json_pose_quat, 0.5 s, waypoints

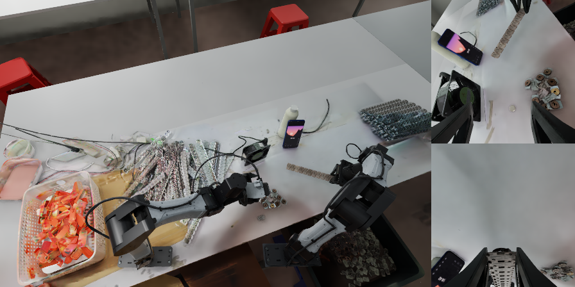R 279 -486 86, 20 19 -96, -92 36 -13, 30. L 229 -152 166, 44 -77 -47, -87 -24 -43, 59. Camera -88 4 974, 53 0 -85, -1 -100 -1
{"right": {"position": [0.279, -0.486, 0.086], "rotation": [0.139, -0.565, 0.813, 0.019], "gripper": 0.030}, "left": {"position": [0.229, -0.152, 0.166], "rotation": [0.138, 0.608, -0.603, 0.497], "gripper": 0.059}}

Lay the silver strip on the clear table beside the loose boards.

{"right": {"position": [0.267, -0.510, 0.054], "rotation": [0.143, -0.506, 0.844, 0.105], "gripper": 0.000}, "left": {"position": [0.229, -0.152, 0.168], "rotation": [0.138, 0.608, -0.601, 0.500]}}
